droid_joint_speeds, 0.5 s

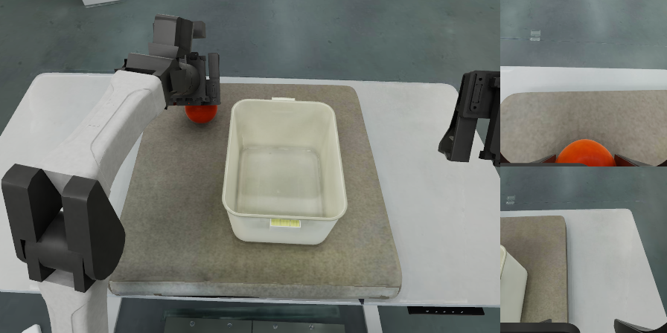R joints -1 85 111 -69 1 -1, 336 -258 270, 73 -3 -68, -1 -100 2, 73. L joints -8 124 118 -35 -2 -10, 567 172 99, 74 -7 -67, 0 -99 10, 66. Camera 52 22 611, 56 4 -83, 8 -100 1

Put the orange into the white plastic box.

[0.00, 0.00, 0.00, 0.00, 0.00, 0.00, 0.01, -0.09, -0.13, 0.60, -0.37, -0.19, -0.06, 0.25]
